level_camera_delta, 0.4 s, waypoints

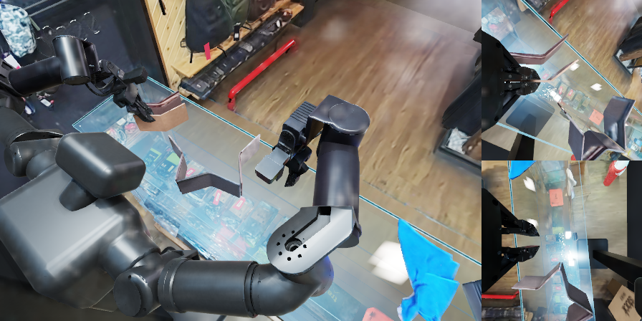R 127 703 383, -1 100 0, -75 -1 66, 25. L -349 813 711, 41 91 -1, -3 0 -100, 4. Camera 890, 0 84 54, 100 0 0

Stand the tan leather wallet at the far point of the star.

R500500500500500500501 L533472499500511501496
